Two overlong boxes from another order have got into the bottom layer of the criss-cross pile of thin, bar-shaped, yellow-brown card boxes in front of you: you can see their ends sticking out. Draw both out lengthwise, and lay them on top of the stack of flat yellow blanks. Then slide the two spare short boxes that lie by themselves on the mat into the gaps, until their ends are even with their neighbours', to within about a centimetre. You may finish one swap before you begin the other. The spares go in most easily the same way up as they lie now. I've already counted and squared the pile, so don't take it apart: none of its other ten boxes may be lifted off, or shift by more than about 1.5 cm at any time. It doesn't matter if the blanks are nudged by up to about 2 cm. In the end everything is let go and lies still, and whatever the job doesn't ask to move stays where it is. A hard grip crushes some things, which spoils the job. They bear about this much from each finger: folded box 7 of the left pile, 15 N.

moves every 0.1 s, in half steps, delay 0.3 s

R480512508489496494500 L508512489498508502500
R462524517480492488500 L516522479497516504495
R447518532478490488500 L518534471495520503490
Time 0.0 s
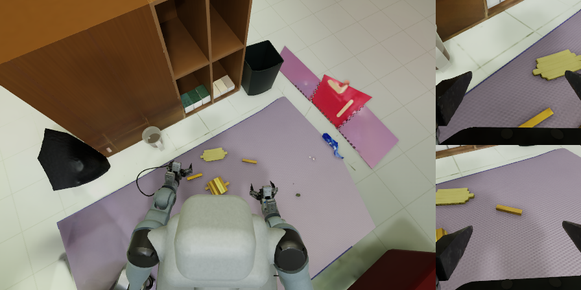C570 R557825316487559580598497518102e580748172 L449827344520559578597498477101e417769199

R443522532474490487500 L521538465495522503491
R440520535476490487500e647550667 L521538467495524505489e449478512
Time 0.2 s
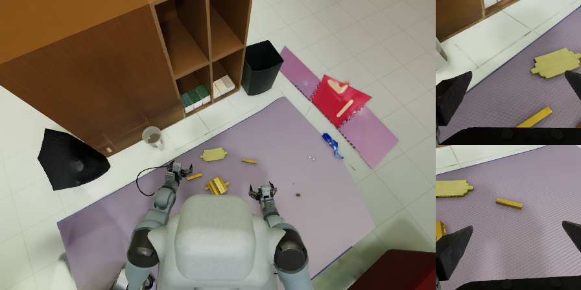C570 R554829316488566574598494521102e580752175 L451829343523560577596498472101e414768199

R438522537476490487500e732516763 L523540466493524505493e450480517
R444540524468482477500e717490829 L523538468495524505490
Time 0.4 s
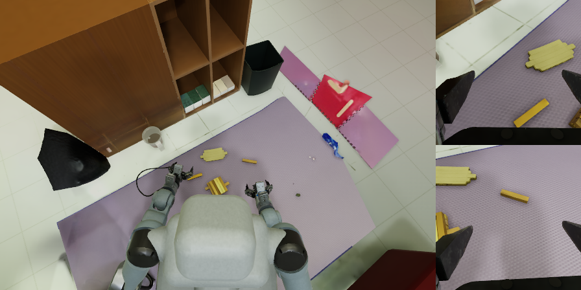C570 R549833318490575566596491525102e583758183 L453832340529561574593499464093e410766199

R448550516461480472500e640482839 L523536468495524503493
R462554515460480466500e571474826 L521538467495522503490
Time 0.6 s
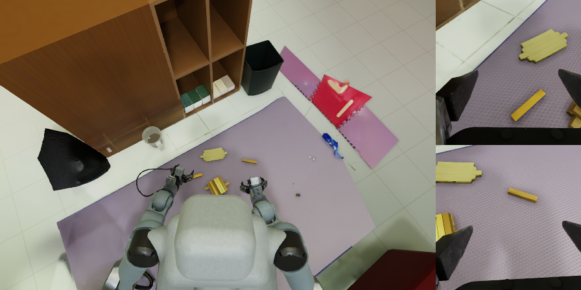C570 R542833323489577562597493525102e595762199 L455836337534563570590500456087e405764201

R468550520460480464500e514468796 L520536469495522505493
R466540528470482468500e472474737 L523538468495524505490
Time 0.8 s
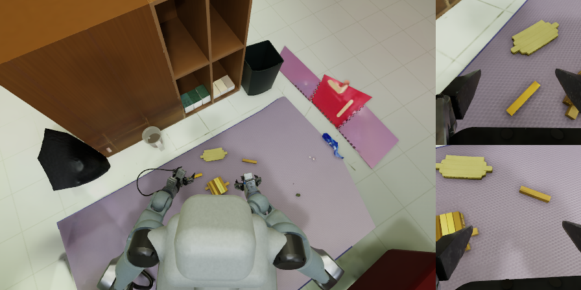C570 R534837323488584553595494531102e608763224 L458839333540564565586500448081e401763203

R457530534478484475500e445482677 L522534470495524505493
R446530524488490488500 L520536469495522505490
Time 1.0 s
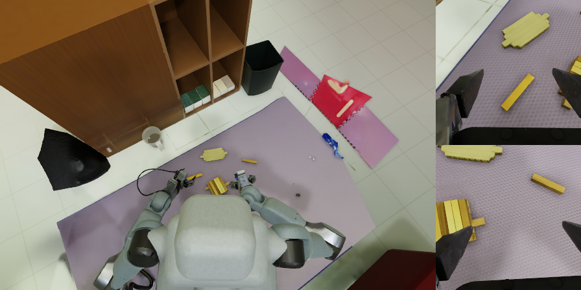C570 R530843322494592539592491537102e611761249 L460843330544566561581500442076e399761204

R448532516495496493500 L522536470495522503493
R447538500494498497500e444512548 L521538467495524503489
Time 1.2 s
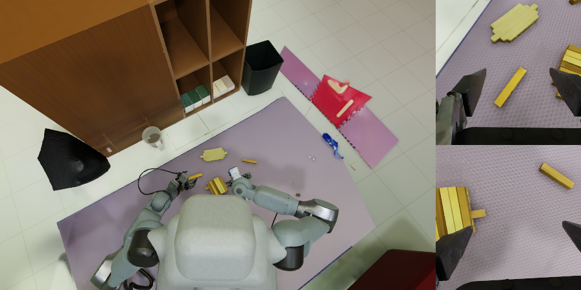C570 R525846324500595530589486543102e607760267 L463846327547568556576501435070e396761207

R444538497494498497500e445504554 L520536469495524505492
R447534498495498495500 L520536469495522505490
